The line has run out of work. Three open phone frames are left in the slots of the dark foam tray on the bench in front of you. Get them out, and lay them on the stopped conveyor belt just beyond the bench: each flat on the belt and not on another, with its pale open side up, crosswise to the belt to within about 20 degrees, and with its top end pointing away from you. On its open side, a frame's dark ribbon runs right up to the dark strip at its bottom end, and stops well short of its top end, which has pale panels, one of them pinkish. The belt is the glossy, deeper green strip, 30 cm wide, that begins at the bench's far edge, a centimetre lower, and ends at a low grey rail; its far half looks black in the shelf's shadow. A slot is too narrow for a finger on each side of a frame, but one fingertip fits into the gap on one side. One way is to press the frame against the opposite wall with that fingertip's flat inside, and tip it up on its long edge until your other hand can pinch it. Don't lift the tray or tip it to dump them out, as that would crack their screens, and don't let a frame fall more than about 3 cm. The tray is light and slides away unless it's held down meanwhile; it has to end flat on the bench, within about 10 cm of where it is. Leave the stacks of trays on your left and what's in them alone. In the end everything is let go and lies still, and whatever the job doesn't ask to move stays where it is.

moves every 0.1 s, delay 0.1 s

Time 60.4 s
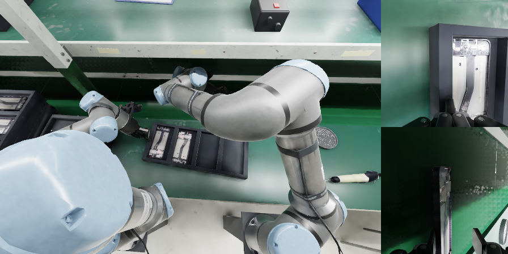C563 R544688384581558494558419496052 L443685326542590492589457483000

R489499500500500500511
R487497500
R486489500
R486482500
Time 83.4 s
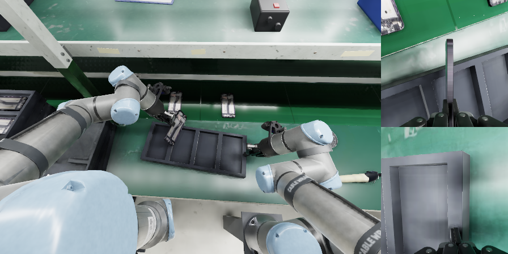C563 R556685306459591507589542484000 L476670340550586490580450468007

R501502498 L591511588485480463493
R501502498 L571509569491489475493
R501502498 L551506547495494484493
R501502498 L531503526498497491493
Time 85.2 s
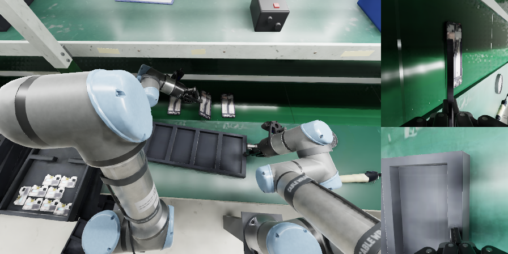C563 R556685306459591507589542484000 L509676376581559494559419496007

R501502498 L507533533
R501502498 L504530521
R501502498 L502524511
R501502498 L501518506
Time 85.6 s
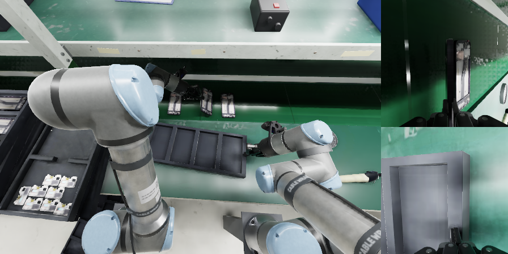C563 R556685306459591507589542484000 L512684385581559495559419496007

R501502498 L501512503
R501502498 L500508501
R501502498 L500504501
R501502498 L500502500
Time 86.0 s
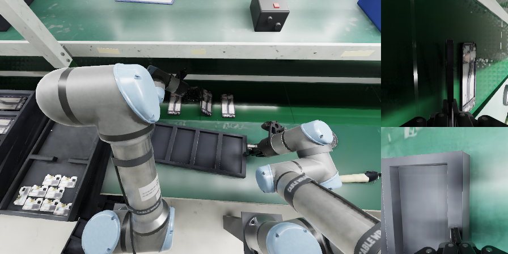C563 R556685306459591507589542484000 L512687386581559495559419496007

R501502498
R501502498
R501502498
R501502498
R501502498 L500501500500500499540
R501502498 L500501500500500500540
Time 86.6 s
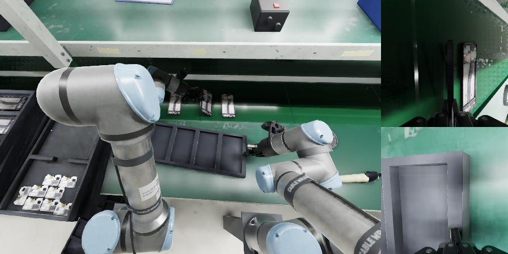C563 R556685306459591507589542484000 L512687386581559495559419496007

R501502498 L499500500500500500540
R501502498 L498500500500500500540
R501502498 L497500500500500500540
R501502498 L496500500500500500538
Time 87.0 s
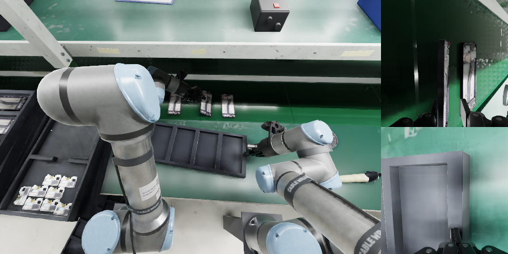C563 R556685306459591507589542484000 L512688386581558495558419496037

R502499498 L494500500500500500524
R503495498 L492499501500500500522
R506489498 L489497501500500500515
R508482499 L486495501
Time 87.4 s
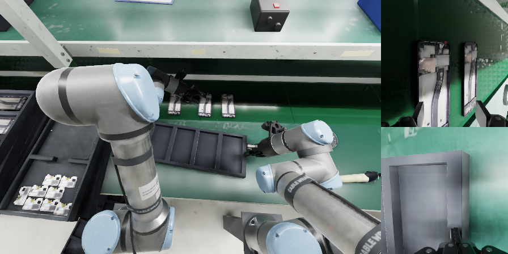C563 R556684306459591507589542484000 L511688386581558495558419496067

R509476500 L485487501
R509473499 L485480501
R510471499 L487472495
R510470499 L488466489501500502500
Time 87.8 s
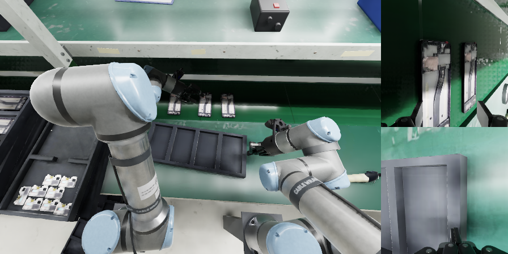C563 R558679306459591507589542483000 L507686386581558494558419496069

R509473499 L484464471502498506500
R508477499 L478464454503497509500
R506482499 L464466435506494516500
R505487499 L451468422509492522500
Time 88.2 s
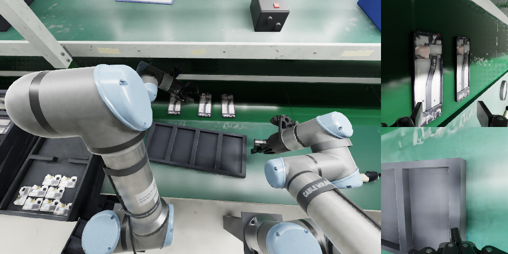C563 R560673306459591507589542483000 L504677381579561496561421496069

R503492499 L434472415514489531500
R502495499 L421475412517488538500
R501498499 L412479418521488543500
L406482426523488545500
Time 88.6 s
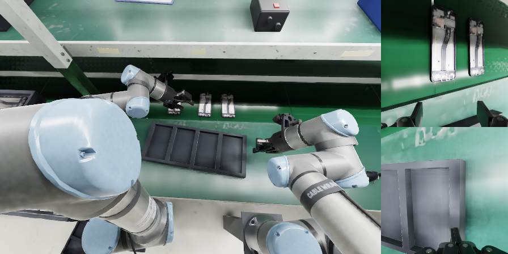C563 R561670306459591507589542483000 L489670361563578508578438494069

L413486440522490542500
L421488452520492537500
L439492465516494529500
L454494475512496522500
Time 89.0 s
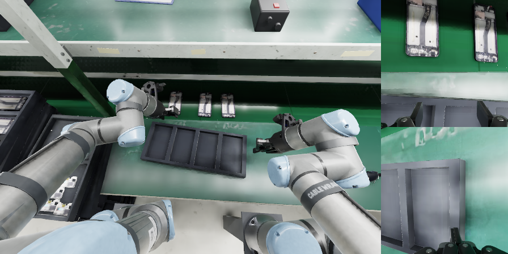C563 R561670305459591507589542483000 L469667346531591528595470492069

L471497484508498514500
L483498490505499508500
L491499495503499504500
L495499497
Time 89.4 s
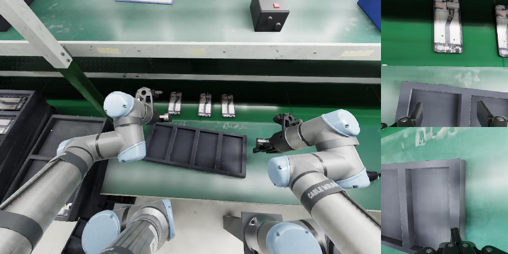C563 R561670305459591507589542483000 L460666341517592535598484493069

L497499499
hold
hold
hold
